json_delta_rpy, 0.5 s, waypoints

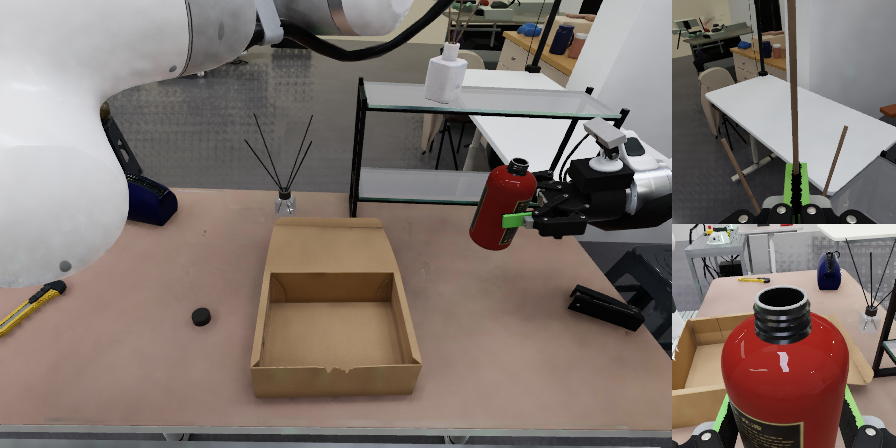R 421 -262 221, 9 97 -24, 100 -9 0, 70. L 664 -199 537, 72 -67 -18, -68 -74 1, 3. Camera -54 20 554, 78 -3 -62, 0 -100 4

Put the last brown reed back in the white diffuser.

{"right": {"position": {"x": 0.0, "y": -0.1, "z": 0.2}, "rotation": {"roll": 0.1, "pitch": 0.0, "yaw": 0.0}, "grip": 0.34}, "left": {"position": {"x": -3.5, "y": 0.5, "z": -43.3}, "rotation": {"roll": -0.8, "pitch": -2.7, "yaw": -0.4}, "grip": 0.01}}
